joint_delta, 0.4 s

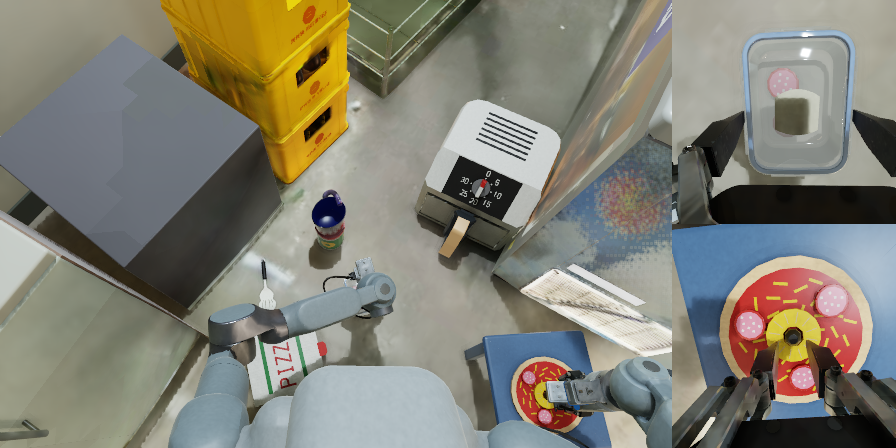R joints -2 -29 -74 122 -4 3 -50, 114 -467 296, -2 9 -100, 100 6 -1, 27. L joints 26 -81 52 -69 -115 3 -70, 401 -32 53, 20 7 -98, 29 -96 -1, 91. Camera 74 31 1449, 37 2 -93, 2 -100 -1

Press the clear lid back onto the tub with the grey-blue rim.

R484474543519518511481501 L487506509484491493493459
